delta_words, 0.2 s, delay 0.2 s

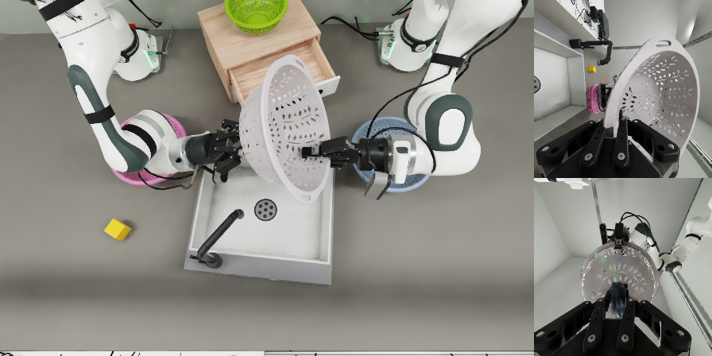R -57 632 317, 85 -52 -9, 10 0 99, 33. L 70 670 301, -99 8 8, -8 -100 0, 15. Camera 1026, -3 94 34, 100 4 0

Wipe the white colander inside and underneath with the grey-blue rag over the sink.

R right 29 up 41 near 5 tipaway 1 tipleft 10 close 33 L right 1 tipaway 0 close 15
